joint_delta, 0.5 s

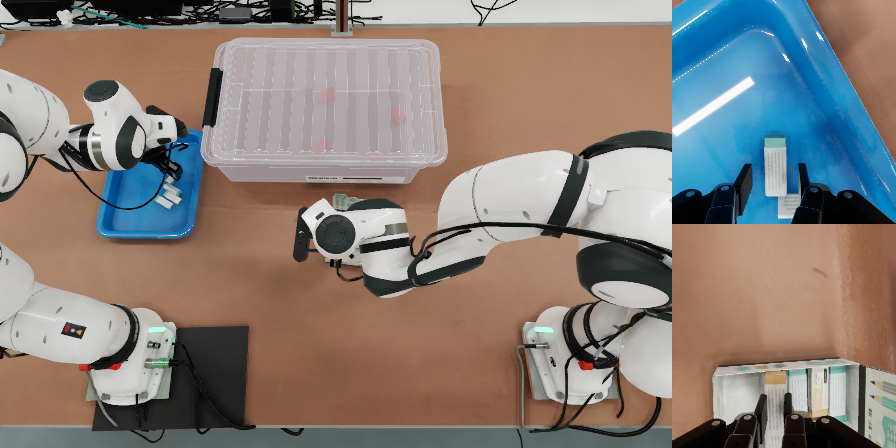R joints 62 27 8 -119 -35 147 16, 235 23 49, 28 -1 -96, 95 -11 28, 18. L joints -15 13 9 -147 -6 159 32, 444 498 30, -2 -1 -100, -53 -85 2, 42. Camera -82 21 1040, 35 1 -94, 0 -100 -1

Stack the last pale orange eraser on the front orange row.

R500500500500507500497482 L501513496506497510492499
